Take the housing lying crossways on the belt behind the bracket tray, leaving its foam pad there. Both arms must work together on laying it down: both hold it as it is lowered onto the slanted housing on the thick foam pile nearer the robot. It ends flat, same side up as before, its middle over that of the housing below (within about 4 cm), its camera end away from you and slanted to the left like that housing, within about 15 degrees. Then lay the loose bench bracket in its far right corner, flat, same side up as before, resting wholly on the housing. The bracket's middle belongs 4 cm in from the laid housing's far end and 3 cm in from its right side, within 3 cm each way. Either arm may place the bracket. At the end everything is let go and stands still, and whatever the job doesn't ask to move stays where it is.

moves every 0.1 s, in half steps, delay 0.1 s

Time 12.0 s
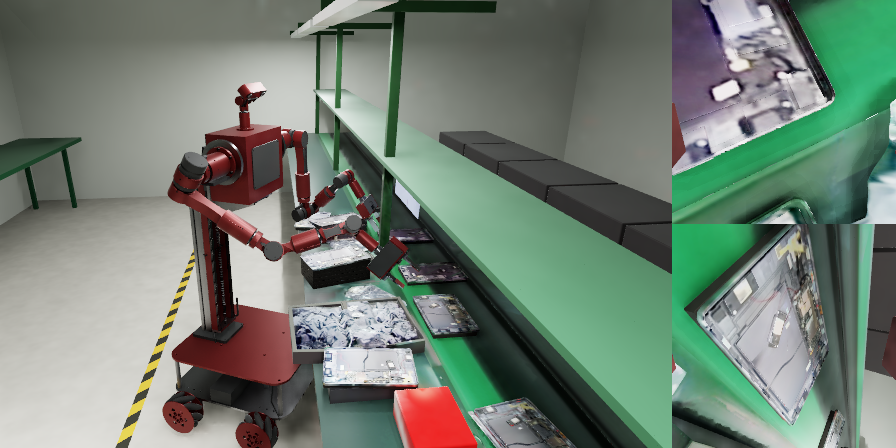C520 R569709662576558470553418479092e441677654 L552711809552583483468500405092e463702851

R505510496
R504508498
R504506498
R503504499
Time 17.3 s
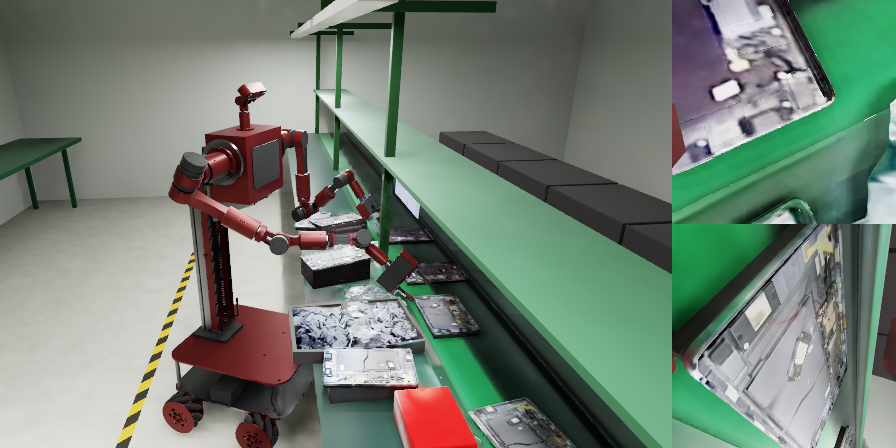C520 R579720658576558470554418479091e446671662 L552711809552583483468500405092e463702851

R502484501495500492500
R500482504493498489500
R498482503492500486500
R496484502490500485500
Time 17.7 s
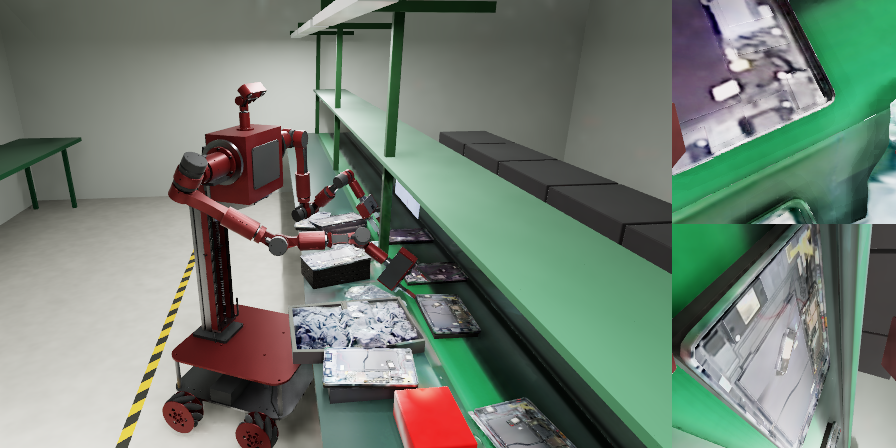C520 R579716658580550467547414482091e444673662 L552711809552583483468500405092e463702851

R498482503489498484500
R498482503487498483500
R498482503487498483500
R497482505485498482500
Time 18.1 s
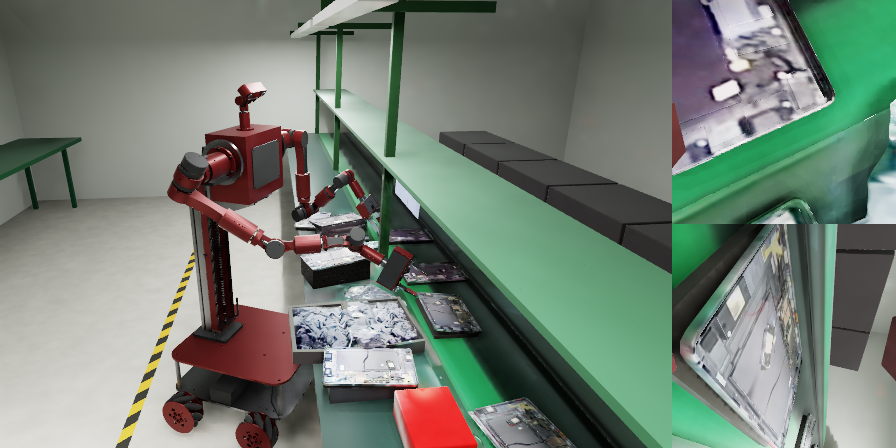C520 R579712659586537464536407490091e441677663 L552711809552583483468500405092e463702851

R497484505485498482500
R497484505486498480500
R497484505486498480500
R498492503490498489500
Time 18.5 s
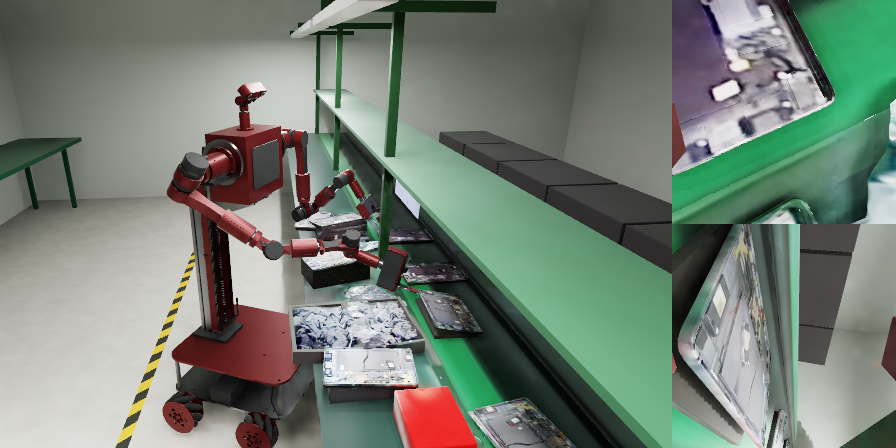C520 R579708660591520462521402500092e438680663 L552711809552583483468500405092e463702851

hold
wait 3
R502500497
R503500495
R504500493
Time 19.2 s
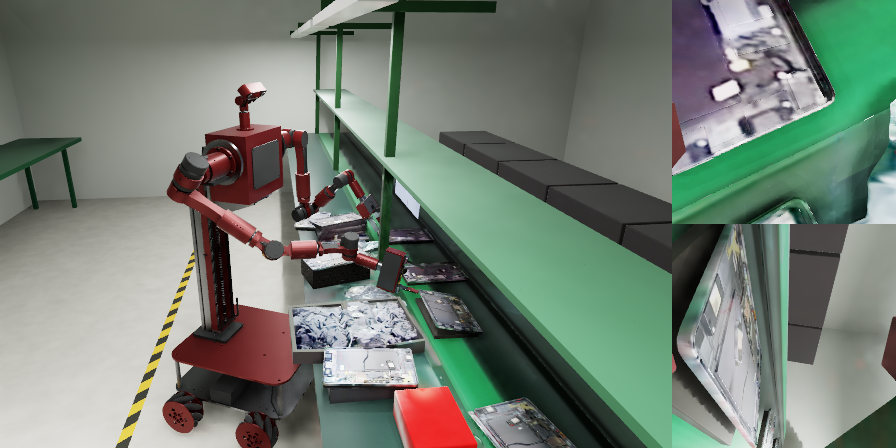C520 R578709660591519463521402502092e438680662 L552711809552583483468500405092e463702851

R506500494
R505500496
R505500496
R505500496501500503500
